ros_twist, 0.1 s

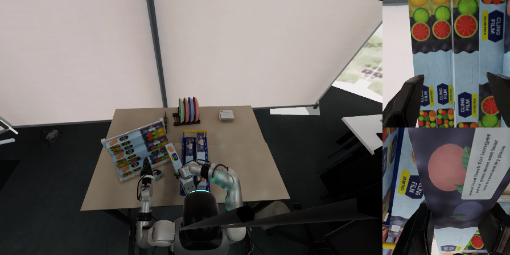R 268 72 163, 32 12 -94, -40 92 -1, 37. L 352 265 155, 99 10 -3, -3 1 -100, 62. Camera -87 48 1020, 62 -3 -79, -3 -100 2

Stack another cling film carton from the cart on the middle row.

right_twist: {linear: {x: -0.032, y: 0.036, z: -0.008}, angular: {x: 0.01, y: 0.04, z: 0.38}}
right_gripper: {position: 0.026}
left_twist: {linear: {x: -0.095, y: -0.072, z: -0.004}, angular: {x: -0.02, y: 0.00, z: -0.67}}
left_gripper: {position: 0.062}
